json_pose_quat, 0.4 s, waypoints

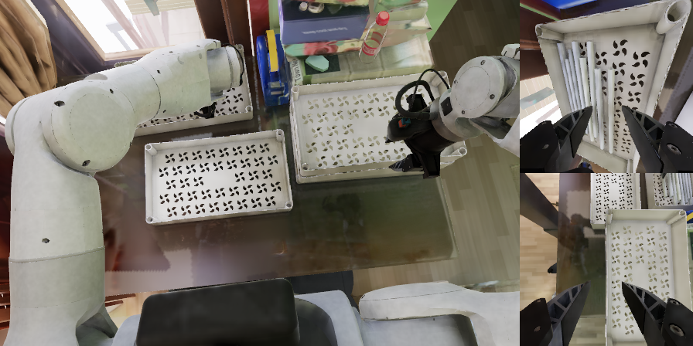R 287 -307 229, 1 26 -97, 100 -2 0, 47. L 551 82 74, 33 21 -92, -94 -3 -34, 47. Camera 96 -49 892, 27 1 -96, -11 -99 -4
{"right": {"position": [0.287, -0.307, 0.229], "rotation": [0.090, -0.708, -0.694, -0.093], "gripper": 0.047}, "left": {"position": [0.551, 0.082, 0.074], "rotation": [0.193, -0.717, 0.668, -0.048], "gripper": 0.047}}

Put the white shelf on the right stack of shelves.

{"right": {"gripper": 0.048}, "left": {"position": [0.551, 0.084, 0.099], "rotation": [0.196, -0.715, 0.670, -0.046], "gripper": 0.048}}
